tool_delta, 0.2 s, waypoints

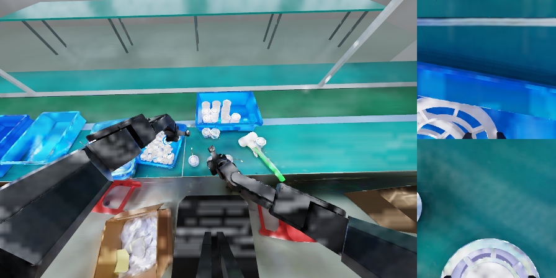R 13 622 223, -35 76 54, 84 0 54, 40. L -231 672 387, -8 99 9, 1 9 -100, 13. Base. Camera 692, -1 87 50, 100 1 0

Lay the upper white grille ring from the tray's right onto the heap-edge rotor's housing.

R500500500500500500499 L500500500500500500495 B500500500
